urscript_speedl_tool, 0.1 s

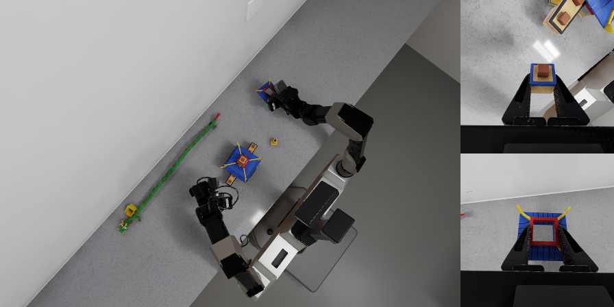R 175 1144 480, -53 50 68, 79 -1 62, 41. L -45 1149 0, 17 96 21, 98 -18 6, 31. Camera 1303, 0 99 17, 100 0 0

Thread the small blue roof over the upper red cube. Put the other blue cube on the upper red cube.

speedl(in_tool([0.038, -0.137, -0.230, 0.25, 0.02, -0.11]), a=5) # right
rq_move(255) # right
speedl(in_tool([0.169, 0.090, -0.059, -0.26, 0.82, 0.52]), a=5) # left
rq_move(255) # left
